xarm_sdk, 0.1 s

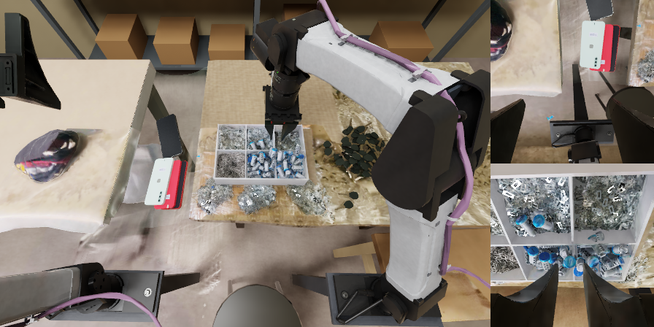R 359 -75 102, 8 1 -100, -3 -100 -2, 25. L 279 339 317, 47 -1 -88, -2 -100 0, 87. Camera 50 -3 571, 43 1 -90, 1 -100 -1
right.set_servo_cartesian([358.7, -75.4, 101.6, -179.1, -4.4, -1.7])
right.set_gripper_position(241)
left.set_servo_cartesian([278.9, 339.4, 317.2, 179.7, -28.3, -1.1])
left.set_gripper_position(850)

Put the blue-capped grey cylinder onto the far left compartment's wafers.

right.set_servo_cartesian([337.0, -57.4, 115.9, -179.9, -7.0, -2.1])
right.set_gripper_position(248)
left.set_servo_cartesian([278.9, 339.4, 317.4, 179.7, -28.3, -1.1])
